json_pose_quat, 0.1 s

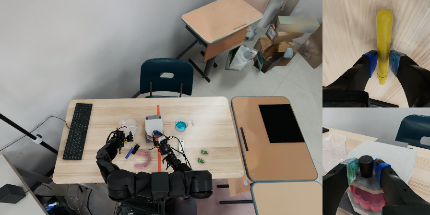R 362 26 117, 88 48 0, 48 -88 0, 19. L 328 271 14, 12 20 -97, -97 -16 -16, 16. Camera -113 7 1295, 49 -2 -87, -2 -100 1
{"right": {"position": [0.362, 0.026, 0.117], "rotation": [0.178, -0.686, -0.176, -0.683], "gripper": 0.019}, "left": {"position": [0.328, 0.271, 0.014], "rotation": [0.119, -0.763, 0.635, 0.017], "gripper": 0.016}}

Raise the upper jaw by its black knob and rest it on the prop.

{"right": {"position": [0.363, 0.025, 0.122], "rotation": [0.181, -0.705, -0.171, -0.664], "gripper": 0.000}, "left": {"position": [0.323, 0.272, 0.020], "rotation": [0.115, -0.763, 0.636, 0.020], "gripper": 0.000}}
